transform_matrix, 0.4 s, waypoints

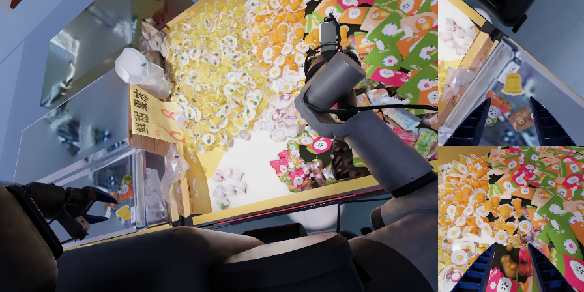R 496 -364 213, 70 -22 -68, -33 -94 -4, 51. L 216 390 368, -11 -5 -99, -64 77 4, 59. Camera 75 -272 853, 37 41 -84, -17 -86 -49
right matrix: 0.629 -0.334 0.702 0.496 -0.254 -0.942 -0.220 -0.364 0.735 -0.041 -0.677 0.213; gripper: 0.051
left matrix: -0.762 -0.637 -0.114 0.216 -0.637 0.770 -0.047 0.390 0.118 0.037 -0.992 0.368; gripper: 0.059

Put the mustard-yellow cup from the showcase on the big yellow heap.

right matrix: 0.629 -0.333 0.702 0.496 -0.254 -0.942 -0.220 -0.364 0.735 -0.040 -0.677 0.213; gripper: 0.052
left matrix: -0.760 -0.638 -0.121 0.204 -0.638 0.769 -0.045 0.388 0.121 0.043 -0.992 0.308; gripper: 0.050
